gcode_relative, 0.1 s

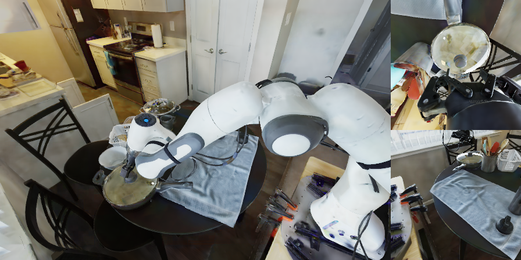R 749 376 189, 38 16 -91, -36 93 1, 88. Camera 196 554 824, 51 -58 -63, -76 -65 -2

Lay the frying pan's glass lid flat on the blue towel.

G91 G1 X-0.4 Y0.1 Z0.2 A0.0 B0.0 C0.0 S88.6
